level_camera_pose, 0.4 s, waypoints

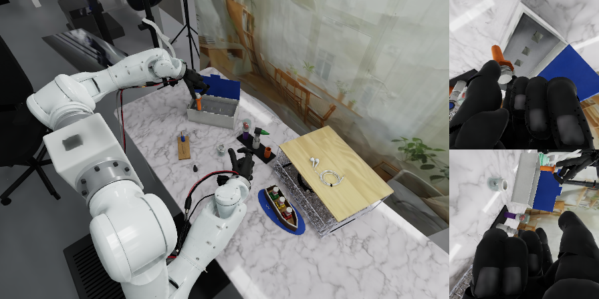R 38 744 547, -37 -21 90, -71 -57 -42, 30, tips 0 -123 193, 17 -152 190, 11 -119 114, 15 -111 103, 21 -115 96. L -128 772 900, 5 96 -28, 64 18 74, 22, tips -25 139 200, -19 160 199, -11 118 119, -7 114 105, 2 117 92. Camera 964, 0 80 60, 100 0 0
R510686387463479590429443458030t500500500i500500500m500500500r500500500l500500500 L468693475505596472564518574022t500500500i500500500m500500500r500500500l500500500

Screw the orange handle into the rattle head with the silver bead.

R510686387463479590429443458032 L479685447518573435557546568000
